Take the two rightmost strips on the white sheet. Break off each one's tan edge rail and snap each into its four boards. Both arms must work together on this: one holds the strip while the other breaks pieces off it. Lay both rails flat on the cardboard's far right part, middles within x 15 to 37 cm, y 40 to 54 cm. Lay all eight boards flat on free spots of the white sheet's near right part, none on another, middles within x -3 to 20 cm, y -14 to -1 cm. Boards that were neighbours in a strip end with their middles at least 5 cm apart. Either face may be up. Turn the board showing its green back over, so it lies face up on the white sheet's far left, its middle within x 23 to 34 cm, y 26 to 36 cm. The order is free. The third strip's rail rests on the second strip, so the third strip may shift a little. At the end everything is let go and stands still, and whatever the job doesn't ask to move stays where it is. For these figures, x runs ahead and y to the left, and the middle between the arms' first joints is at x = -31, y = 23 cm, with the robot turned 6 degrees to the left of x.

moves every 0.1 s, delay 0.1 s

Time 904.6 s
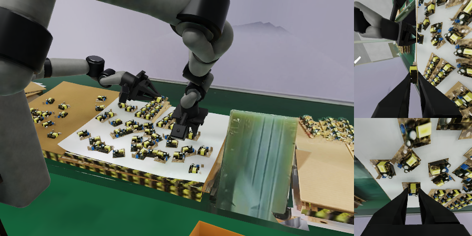C529 R514623445509597524408499538023e512517371 L487599468588542476459591511016e378555438

R501506502
R501505502
R500505501
R500505502
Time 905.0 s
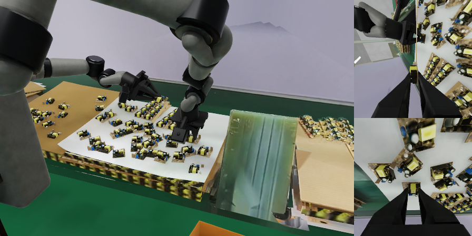C529 R514625445509597524408500538023e512518371 L487599468588542476459591511016e378555438

R500506502
R501504502
R500501502
R501499503
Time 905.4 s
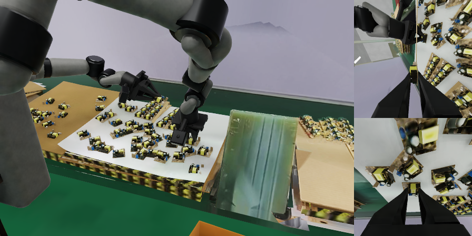C529 R514627445509597523408500538023e512519372 L487599468588542476459591511016e378555438

R501499503
R501499503
R501499503
R501499503
R501499502
R501499502
R501499502
R501499502
R501499502
R500499502
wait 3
R500500501500500500514
R500500500500500500513
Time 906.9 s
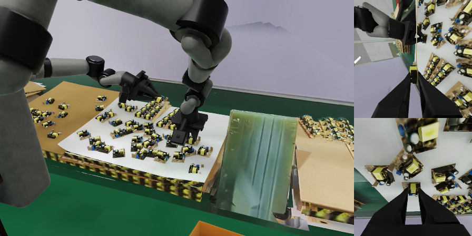C529 R514627445510597524408500539023e512519372 L487599468588542476459591511016e378555438

R500500500500500500512
hold
hold
hold
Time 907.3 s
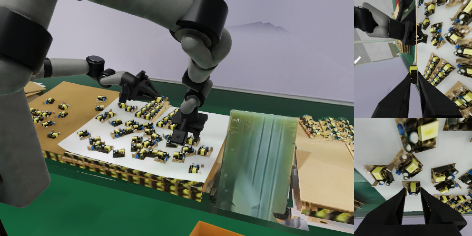C529 R514627445510597524408500539034e512519372 L487599468588542476459591511016e378555438

hold
R500488500499505503500
R500476499497510506500
R501470502495513508519
R500470505495515508519
R498475505495515509511
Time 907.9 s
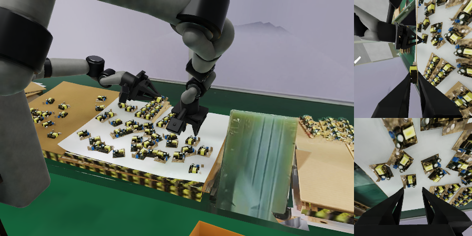C529 R513619447503598519415492552047e512516371 L487599468588542476459591511016e378555438

R497478503494515510500
R498479504494516509500
R496479505495515509500
R492479508495515510500
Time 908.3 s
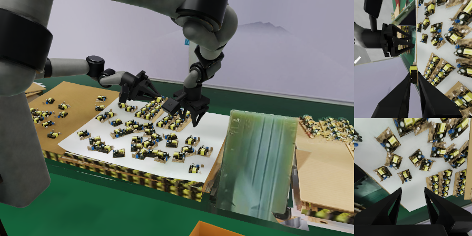C529 R511611448492599513431486571052e512513372 L487599468588542476459591511016e378555438

R492480509495515510500
R490480512495515509500
R489481513495515509500
R488481516495515509500
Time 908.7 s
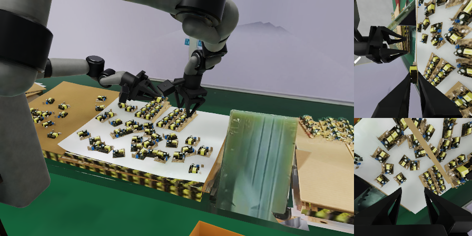C529 R507603452480598508451483585052e512511373 L487599468588542476459591511016e378555438

R487481517495515510500
R486482516495515510500
R486483516495515510500
R486486515494515509500
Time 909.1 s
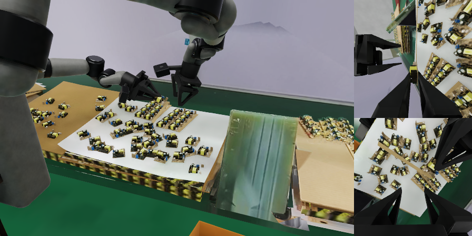C529 R502596459468594508474483595052e511511375 L487599468588542476459591511016e378555438

R486488514495515509500
R491494507497508506500
R492496504497508506500
R487497506495512509500
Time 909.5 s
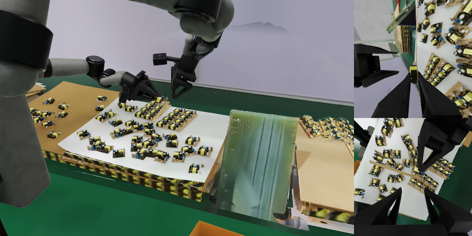C529 R498592463460591510494487599052e511511377 L487599468588542476459591511016e378555438

R490499504496508506500
R488501502497506506500
R488503501497509508500
R489504501497509507500
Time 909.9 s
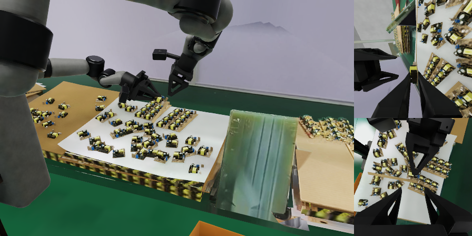C529 R496592465453587512509492599052e510511377 L487599468588542476459591511016e378555438

R492505500497507505500
R493504500498506505500
R492504500498505505500
R492505499498505505500
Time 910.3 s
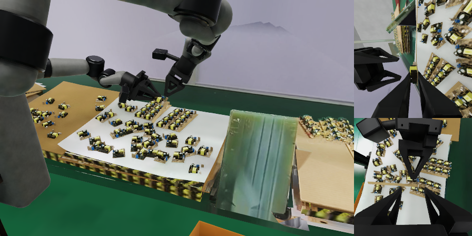C529 R493593466448584514520496598052e511512377 L487599468588542476459591511016e378555438

R492504500498505504500
R493503500499504503500
R495502500
R496501499
